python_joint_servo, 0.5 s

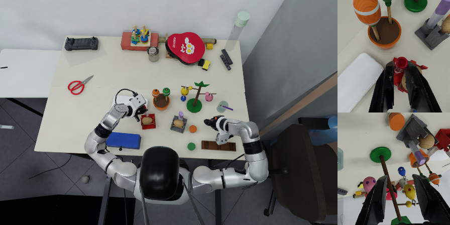R joints -71 -98 43 -5 -53 -73 5, 274 -188 190, 40 40 -82, -34 90 28, 36. L joints -61 68 -26 -12 -59 70 -35, 329 121 154, 39 -58 -72, -81 -58 2, 13. Camera -5 -18 1004, 35 2 -94, 6 -100 0
right.servo_j([-1.239, -1.716, 0.754, -0.088, -0.931, -1.277, 0.083])
right.gripper.move(0.036)
left.servo_j([-1.067, 1.186, -0.452, -0.212, -1.022, 1.229, -0.613])
left.gripper.move(0.013)

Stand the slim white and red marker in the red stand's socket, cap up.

right.servo_j([-1.236, -1.717, 0.751, -0.085, -0.927, -1.277, 0.083])
left.servo_j([-1.045, 1.179, -0.448, -0.214, -1.010, 1.212, -0.594])
left.gripper.move(0.000)
